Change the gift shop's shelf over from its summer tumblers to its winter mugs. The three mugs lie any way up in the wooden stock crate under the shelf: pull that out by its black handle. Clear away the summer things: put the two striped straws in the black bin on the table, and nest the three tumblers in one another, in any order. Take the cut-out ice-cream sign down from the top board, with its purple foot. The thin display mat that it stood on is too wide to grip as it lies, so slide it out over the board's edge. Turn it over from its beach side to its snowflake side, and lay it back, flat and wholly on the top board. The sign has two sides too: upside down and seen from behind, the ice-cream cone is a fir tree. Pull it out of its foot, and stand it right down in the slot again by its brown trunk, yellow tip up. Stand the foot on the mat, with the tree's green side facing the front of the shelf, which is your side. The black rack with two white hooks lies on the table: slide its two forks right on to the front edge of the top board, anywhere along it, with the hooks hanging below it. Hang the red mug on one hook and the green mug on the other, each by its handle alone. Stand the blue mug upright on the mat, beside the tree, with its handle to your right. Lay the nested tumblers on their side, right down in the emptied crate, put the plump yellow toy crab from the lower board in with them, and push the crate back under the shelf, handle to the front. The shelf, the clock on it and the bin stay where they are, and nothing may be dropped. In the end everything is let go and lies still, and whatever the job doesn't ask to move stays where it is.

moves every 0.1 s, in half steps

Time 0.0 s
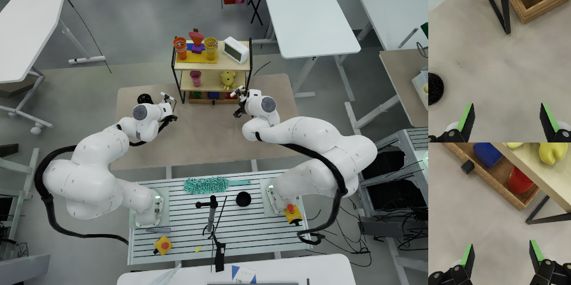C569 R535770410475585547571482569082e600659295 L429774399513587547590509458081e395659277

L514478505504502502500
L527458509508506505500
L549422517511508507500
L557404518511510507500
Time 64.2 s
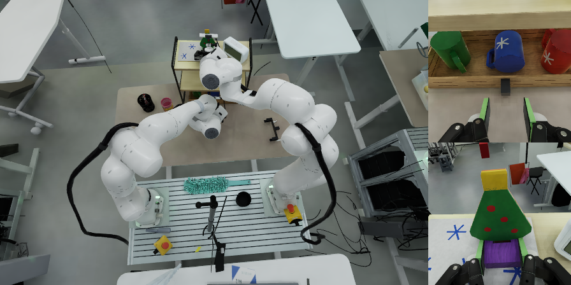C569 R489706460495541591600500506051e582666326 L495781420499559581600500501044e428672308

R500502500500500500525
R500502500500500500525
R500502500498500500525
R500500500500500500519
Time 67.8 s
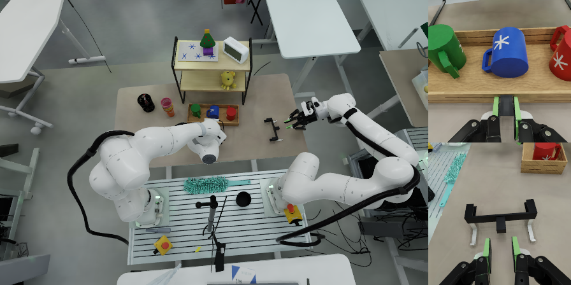C569 R603779385418555485482500598034e665692287 L494788391501559581600500499017e423666298

L503500526
L502500496
L501500488
L501500494
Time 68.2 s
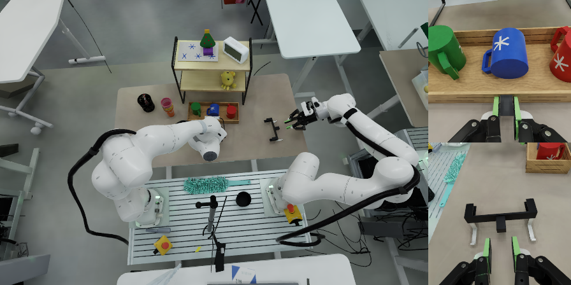C569 R603779385418555485482501598034e665692287 L494788393501559581600500499017e424667299

L500500496
L500500496
hold
hold
hold
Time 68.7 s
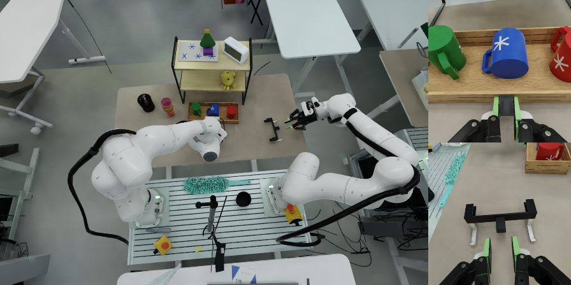C569 R603779385418555485482500598034e665692287 L495788392500559581600500499017e424667299

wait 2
R477512494 L499498494
R455526490 L497496488
R443534490502498500500 L498496476
R450534493 L499496470
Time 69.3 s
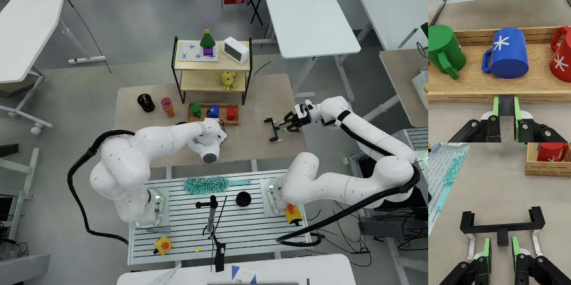C569 R595783383418554484481500598034e665692288 L494788389501559581600500499017e422666297

R470522497 L500496460
R480516496 L498496456502502500490
R492506499500500500466 L498496454
R498504500500500500466 L498496454
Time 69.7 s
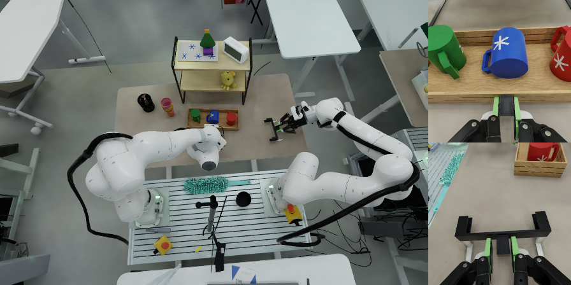C569 R591785382418554484481500598026e666692289 L494788379501559581600500498017e420665294

R500502502500500500469 L498496456
R500502502500500500478 L498496458
R500502502500500500481 L499496468
R500502502500500500481 L500498476
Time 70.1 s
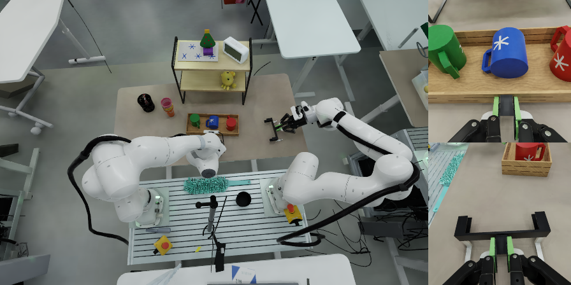C569 R591785382418554484481500598019e666692289 L494788371501559581600500498017e418663291

R500490502500500498481 L501498486
R500478500 L501500490
R500466500 L500498496500500500527
R500464496 L500498498500500500527
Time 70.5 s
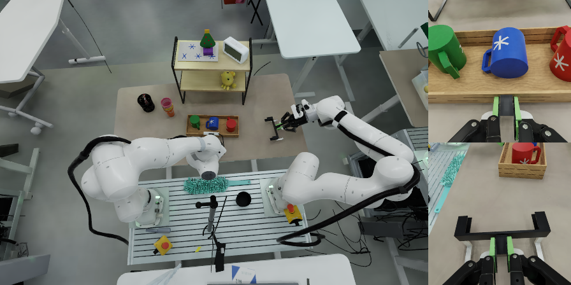C569 R591782383418556484481500598019e665692288 L494788369501559581600500498017e418663291

R500478498 L500498500500500500526
R498490498 L502498502500500498518
L503474494500500498509
L501452486
